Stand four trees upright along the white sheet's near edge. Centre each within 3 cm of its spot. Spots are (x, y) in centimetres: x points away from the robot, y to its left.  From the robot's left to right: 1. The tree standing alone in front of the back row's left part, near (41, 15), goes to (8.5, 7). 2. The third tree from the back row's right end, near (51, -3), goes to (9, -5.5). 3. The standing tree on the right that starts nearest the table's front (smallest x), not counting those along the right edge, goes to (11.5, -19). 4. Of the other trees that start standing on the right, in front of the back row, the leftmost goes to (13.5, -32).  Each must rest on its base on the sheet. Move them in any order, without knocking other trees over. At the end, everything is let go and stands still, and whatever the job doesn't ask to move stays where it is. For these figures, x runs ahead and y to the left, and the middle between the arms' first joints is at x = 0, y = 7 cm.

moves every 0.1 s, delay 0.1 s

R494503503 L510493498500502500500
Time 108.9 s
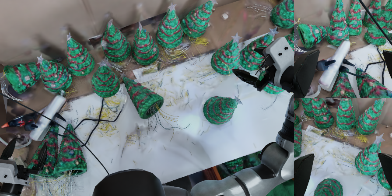C577 R569647311444560558574505567082e581635247 L424668261516527595599500484082e450679201

R488506505501500501500 L521486497501503500500
R479509508502500502500 L533479498501505500500
R475509510503500502500 L541476499501508500500e490493495
R470510512504501502500 L538481502500508500500e487492497
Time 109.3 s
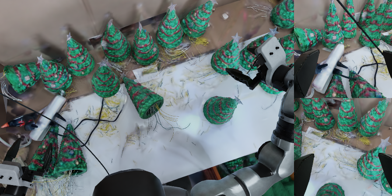C577 R564651314443558559574506566082e580638248 L433662261520525595598500479082e448678201

R467511513505501502500e494516506 L532487504499507499500
R463515512505501502500e491519507 L529492508498506498500
R460515512505501503500 L533493510498508499500
R459516512504501503500 L538496516498509500500
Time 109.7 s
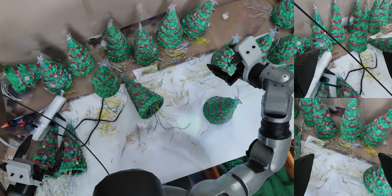C577 R553656318443554562575504566082e577645250 L441658262525527593597500474082e443675200

R460514512505502502500 L540498521497508500500
R460515511505503502500 L540505527495507501500
R459515510506504502500 L539512529492506500500
R459513510507505501500 L535520535490501500500e486486515
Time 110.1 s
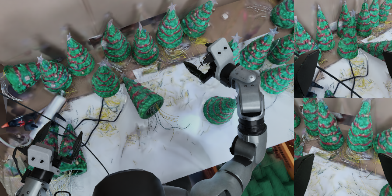C577 R538662322442548566577505564082e570654254 L454657271530529591595502468082e438672207

R460513510507505500500 L532522541491497499500e487486520
R462511508506506500500 L527528545491490498500
R463510507506506500500 L522532547490483499500
R466506506506506500500 L513534539489479500500
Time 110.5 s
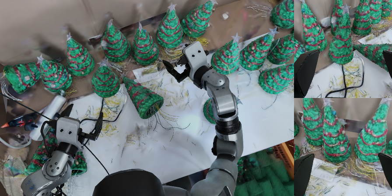C577 R523669326446542573582504557082e559663256 L466665287522539589597499476082e437670218

R469504505506506499500 L508534529490479501500
R474501504506505499500 L501526519492481501500
R477499503505504499500 L498516515495484502500
R484496502504502500500 L497507509498490501500
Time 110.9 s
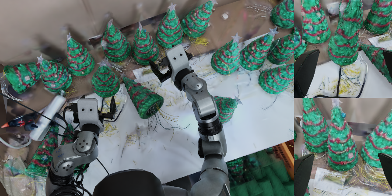C577 R515673328452541578586503552082e552667256 L469675294504548587600498496082e444673228

R489494501504500500500 L497501505500495501500
R493494500503499499500 L497497502
R493494499503498499500 L498496502
R493495499 L499496502
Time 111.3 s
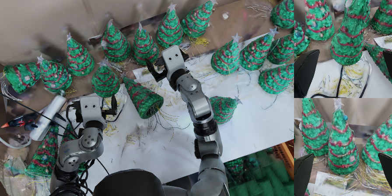C577 R514673328454539580587501550082e550668256 L469677296499550587600500502082e446674230

R493495499 L499496502
R495495500 L499496502
R497496500 L499497501
R498498500
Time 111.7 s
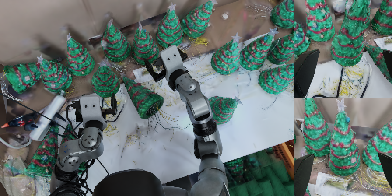C577 R512672328453538580586500551082e550668256 L469676296498549587600500502082e446674230

hold
hold
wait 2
R494506509499501500500 L501504512501501500500
R488512518498502499500 L502509523501503500500
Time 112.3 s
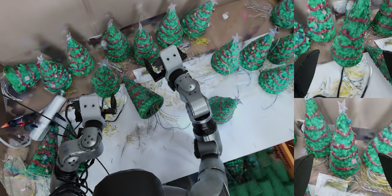C577 R512672328453538580586500551082e549668257 L468676297498549587600499502082e446674230

R483520528497503499500 L501516535501503501500
R482525533497504498500 L500520540501503501500
R483525533497503498500 L499520539
R486524530498502498500 L498519536
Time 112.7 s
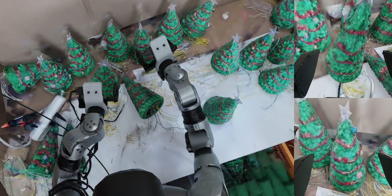C577 R504677340455540580587501549082e542663262 L470681310502547588600499499082e448672235

R490520523 L498515528
R492517517 L498512522
R496510510499501499460 L499507512500500501460
R499505504500500499460 L499503506500500501460
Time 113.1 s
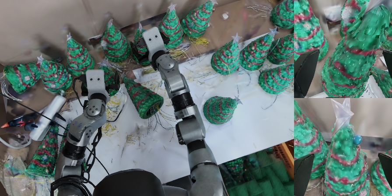C577 R501683347457541580588501547068e536657267 L469686318501548588600499499068e450671238

R500501501500500499460 L500500502501501501460
R499498501501500500460 L501498501501501500460
R500499500500500500463 L501497501501501500462
R499498500500500500467 L500497501501500500464
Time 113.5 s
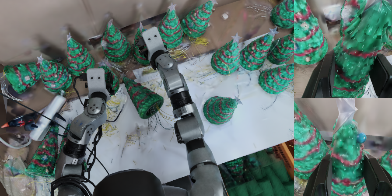C577 R501683347457542580588500547034e535656267 L470686318502548588600499498037e450670239

R499498500500500500468 L500498501501500500464
R499499501500500500467 L500498501501500500464
R500493500 L499491498501503500490
R501488499 L498485495500506500490
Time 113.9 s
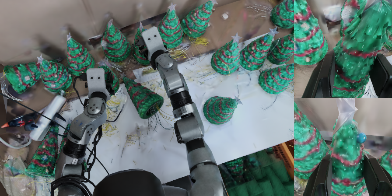C577 R501683347457542580588500547034e535656267 L469686318502547588600500498037e450670239

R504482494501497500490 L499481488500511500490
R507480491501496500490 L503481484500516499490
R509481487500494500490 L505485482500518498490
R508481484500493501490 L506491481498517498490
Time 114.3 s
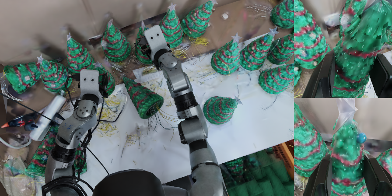C577 R503678345455542579587499550034e538658267 L468679315512546588599502485032e444667237

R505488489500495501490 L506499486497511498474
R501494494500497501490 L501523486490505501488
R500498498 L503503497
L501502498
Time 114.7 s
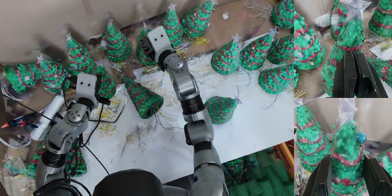C577 R504674342451542576584499555034e542659266 L469677311524546585596501473000e440665235

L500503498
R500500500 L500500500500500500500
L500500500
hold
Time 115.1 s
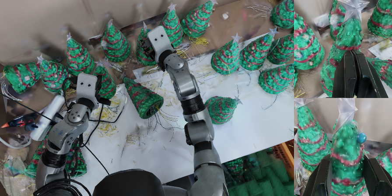C577 R505674342451542576584499555034e542659266 L469677311524547585596500473000e440665235

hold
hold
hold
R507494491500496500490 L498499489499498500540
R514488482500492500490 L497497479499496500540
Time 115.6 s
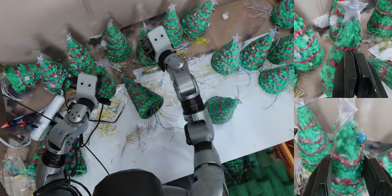C577 R505674341450542576583499555034e544659265 L469677311524546585596500473006e440666234

R523481470500486500490 L498495470499491499540
R525477462500483501490 L501493467500486499540
R530477453500479502490 L503494469500484499536
R531478446500476503490 L503496472500485500520
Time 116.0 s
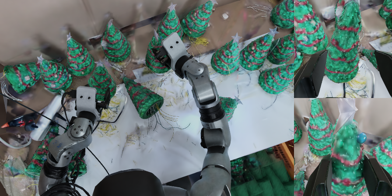C577 R514669330439543567574499567034e556660261 L468676301513547587599500486068e441670229

R533481443500475502490 L501499477500487500506
R531481441501474503490 L501501480499490500500
R529485439502475503490 L501501488499494500500
R528487437503476503490 L503501494
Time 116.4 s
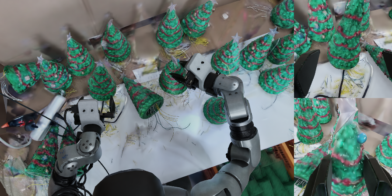C577 R526665309422544545551502586034e572658249 L468675294499547588600500502081e445674227

R524491436503478503490 L503503497
R521494436504480502490 L503503498
R515499435504483501490 L503503499
R510503434504485501490 L503503499
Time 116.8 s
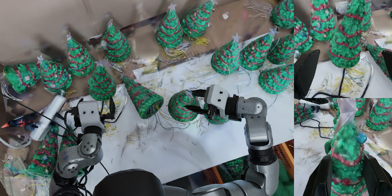C577 R534666282411541520524503597034e579657229 L468675293497547588600500503081e445675227

R504507434503488501490e504494441 L503503499
R500511434503490500490e500488438 L501502499
R493514435503492500490
R489516439503494500490
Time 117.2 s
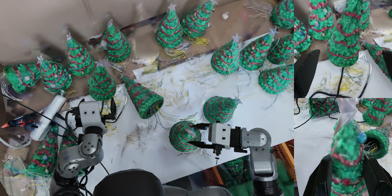C577 R533670258408538510511502599034e577656209 L469675292498547588600500502081e446675227

R489521448502496498490
R489524454500497498490e483482459
R493528471500498498490e492485477
R497530483
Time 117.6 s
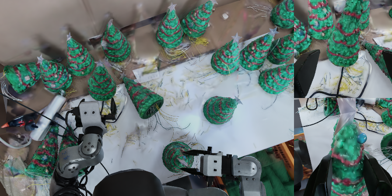C577 R528676244408539508508499600034e571655195 L468675292498547588600500502081e446675227

R500526493
R502522493497501499490
R503514494496501499533e506491501
R503509494496501499533e508489501
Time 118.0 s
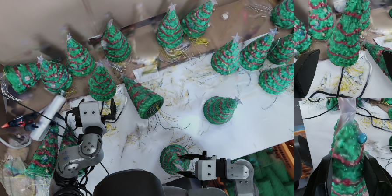C577 R527683243408538507506495600039e570655194 L468675292498547588600500502081e446675227

R504507494495501498527
R502503495496502500508
R503503495496502500500
R503503495496502500500
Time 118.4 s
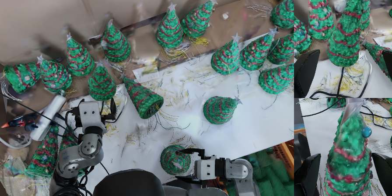C577 R527684242408540506506497600065e572654195 L468675292498547588600500502081e446675227

R502502496497501500500
R501501497
hold
hold
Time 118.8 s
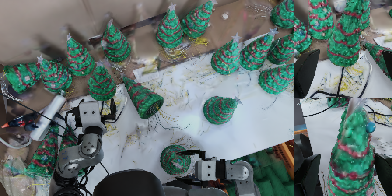C577 R528685241408540506507499600065e571653194 L468675292498547588600500502081e446675227

hold
hold
R512493500500500500517 L500502507
R524486499500500500517 L500504513
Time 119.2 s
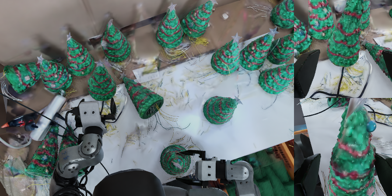C577 R529684241408539506507501600073e572652194 L468676293498548588600500503081e446675227

R535481503501502499509 L499505521501501500500
R538479507502503499500e516471506 L499506524
R539482525502511498500e518472512 L498507527
R539486541502519497500 L498508530
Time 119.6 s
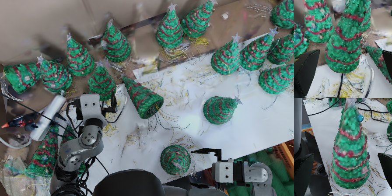C577 R539679241409541507509502600081e575646194 L468678299499548587600499501081e446674229

R543490553502527497500 L498509530
R550494554500529497500 L497510529501501501500
R559495551500530497500 L498508526
R565496548500531497500e509497518 L498507525
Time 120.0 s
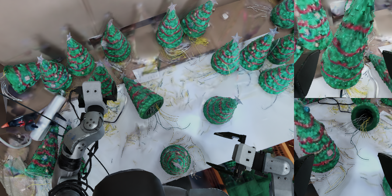C577 R557677258417544535540502592081e580642201 L468683310500549587600499500081e448672234

R565495542501529498500e508496518 L498505521
R563494538501527498500 L499503519
R551493532501523498500 L499501516
R541493526501519498500 L500499514
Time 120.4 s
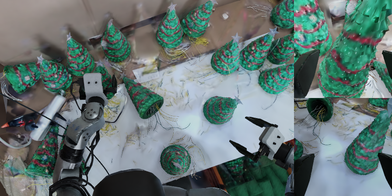C577 R577676270433546558567502574081e583642206 L467687316500550587600499501081e449671237

R524493516501512499500 L501497509502500501460
R513494509502506499500 L502495506502500501460
R506495506502502499500 L502493504503500501460
R504495505 L501493504503501501460
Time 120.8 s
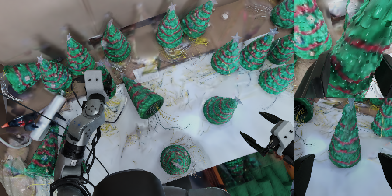C577 R582676273439547564573503568081e584641208 L467688317499550587600499501042e449671238

R503495504 L501492504503501501460
R503495504 L501493503503501500460
R503495503 L501493503502500500460
R502497502 L502488499502503500490
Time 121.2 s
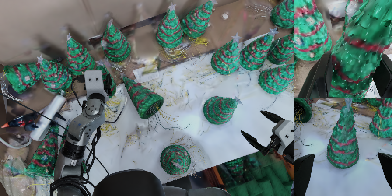C577 R583675274440546565574502568081e584641208 L467687317500549587600500501042e449670238

L503483495501505500490
L506482488500511500490
L510484484500515499490
L510487482500516499490
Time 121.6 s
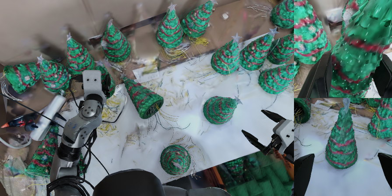C577 R583675274440546565574501567081e584641208 L468681315507547588600502491042e446669237

L512491481499517498490
L508496487499511498490
L505499493499505498490e499502496
L503501497
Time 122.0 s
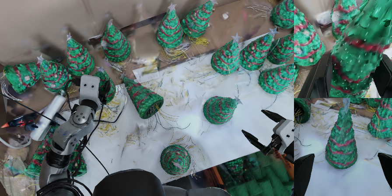C577 R583675274440546565574501567081e584641208 L470679310519547586597501477042e442667235

L500502498
L497502499
L499502499
hold
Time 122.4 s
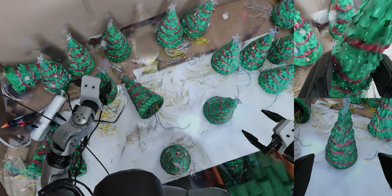C577 R583675274440546565574501567081e584641208 L471679310521548585597500476042e442668235

hold
hold
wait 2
R491505508 L503498494500505500490
R483510516 L505496488500510500490
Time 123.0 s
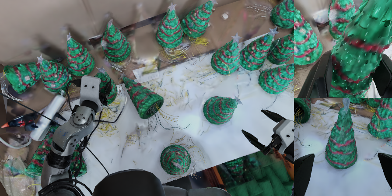C577 R583675275440546566574500567081e584642209 L471679309522548585597500475042e441667234

R472518523 L509494480500517499490
R468522527 L514494476500521498490
R469522526 L518494471500525498490
R472521523498500500500 L521492469500527498490
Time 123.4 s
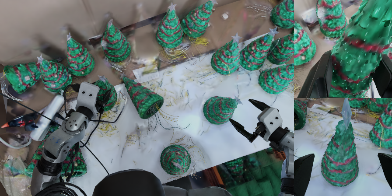C577 R573680286440545566574500567081e584645214 L474678301540549578589500454042e436664229

R478519516 L521493467501528499490
R482516512 L520494466501528499490
R490510505498500499460 L520496465501528499490
R495506501499500499460 L520497464500528499490
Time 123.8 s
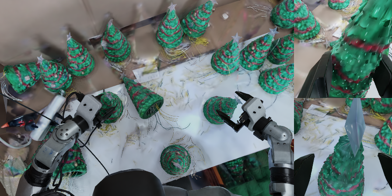C577 R567684291441546566575501566068e584648218 L480676288565548559568499427042e430659223

R497503499499499499460 L521498463500528499490
R497502500500499499460 L521499461500528499490
R498502499499499500464 L521500460500528499490
R498501499500499500467 L520502459500528499490e500502493
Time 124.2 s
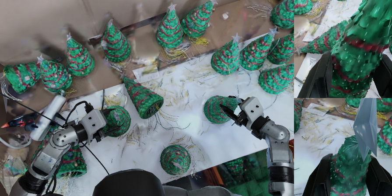C577 R567685291441546566575501566034e584648218 L487675275582547534539498408042e428657219

R498501499500499500467 L521503457500528499490e501504495
R499501500500499500467 L521503456500527500490
L521503455501527500490
L522505453500528500490
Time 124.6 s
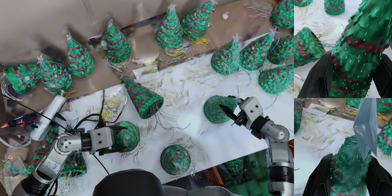C577 R567685292440546566574501567034e584648218 L494676259589546505506499400042e428658218

R500493496 L523507451499528500490
R499484493 L524507450499528500490
R497477484500497500490 L521509454499524500490
R493472480503494501490 L518512459498520500490
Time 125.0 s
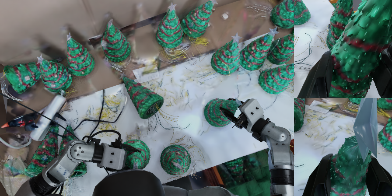C577 R567683287441549564574502567034e584645216 L502678242586546476473500404042e430660219

R493477487504495502490 L511519472498513500490
R495484498504497502490 L505524484498507500490
R498490503503499501490 L501524493498503500490
R500493503 L500520497
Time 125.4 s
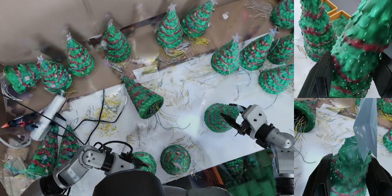C577 R565679284437548561571502571034e585642212 L504684235582546467463500407042e431663219

R500494503 L500512497499501500533
R500495502 L500506497498500500533
R500496502 L500503497498500500527
R500497501 L500503497497500500507
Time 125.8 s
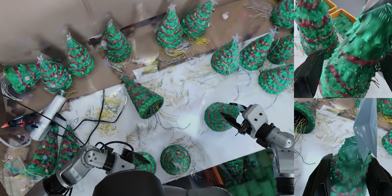C577 R565678284437547562571501571034e585642212 L504687236582546467462501408073e432664218

L500502497
L500502497
L500501497
L500501498
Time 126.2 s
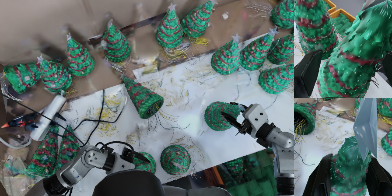C577 R565677284437547562571501571034e585642212 L504687235582546466462500408073e432664218

hold
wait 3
R497498487500497500490 L490494503500500500508
R495496474500494500490 L479488507500500500508
R491498459501491500490 L468480513
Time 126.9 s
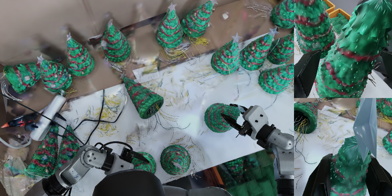C577 R565677281436547561569502572034e584641210 L502687235581546465462498408079e431663218

R488499452502489500490 L463475516
R487504450502490500490 L465476516
R486507453502491499490 L470479514
R490516468501494499490 L483486509
